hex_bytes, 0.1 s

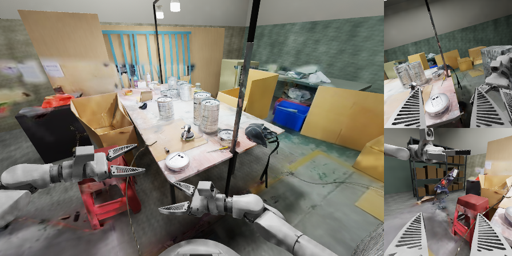R -107 580 425, -94 17 28, 29 0 96, 119. L -224 422 488, 85 19 50, 45 26 -85, 119. Base. Camera 640, -1 50 87, 100 1 0

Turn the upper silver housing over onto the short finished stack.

80080080080080080002B80080080080080080003283E7F07F8
